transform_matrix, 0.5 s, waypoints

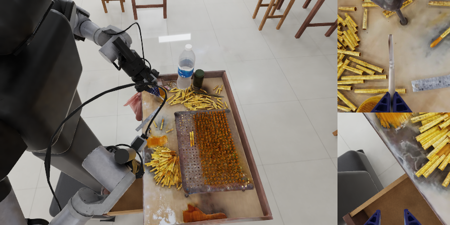R 217 -98 85, 4 43 -90, 87 -47 -18, 24. L 298 220 106, 56 -23 -80, -70 -64 -31, 5. Camera 356 -321 825, -1 53 -85, 100 2 0
right matrix: 0.499 0.866 0.038 0.217 0.776 -0.466 0.426 -0.098 0.386 -0.183 -0.904 0.085; gripper: 0.024
left matrix: 0.440 -0.704 0.558 0.298 -0.735 -0.639 -0.227 0.220 0.516 -0.311 -0.798 0.106; gripper: 0.005

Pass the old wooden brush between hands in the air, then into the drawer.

right matrix: 0.167 0.975 -0.146 0.294 0.871 -0.076 0.485 -0.048 0.462 -0.208 -0.862 0.130; gripper: 0.023
left matrix: 0.001 -0.847 0.532 0.294 -0.821 -0.304 -0.483 0.130 0.571 -0.436 -0.696 0.106; gripper: 0.000
